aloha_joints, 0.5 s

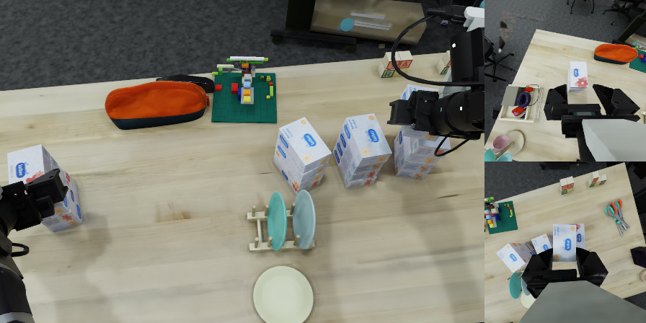R joints -1 86 82 -55 7 12, 386 -279 199, 51 -13 -85, -25 -97 0, 59. L joints 38 69 59 -33 18 16, 325 426 206, 74 18 -65, 24 -97 0, 80. Camera 19 90 768, 49 -5 -87, -11 -99 0
[0.656, 1.211, 1.034, -0.570, 0.321, 0.281, 0.86, -0.021, 1.506, 1.432, -0.953, 0.122, 0.202, 0.64]

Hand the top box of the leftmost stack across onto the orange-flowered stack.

[0.656, 1.209, 1.030, -0.578, 0.316, 0.281, 0.87, -0.022, 1.502, 1.436, -0.948, 0.126, 0.191, 0.45]
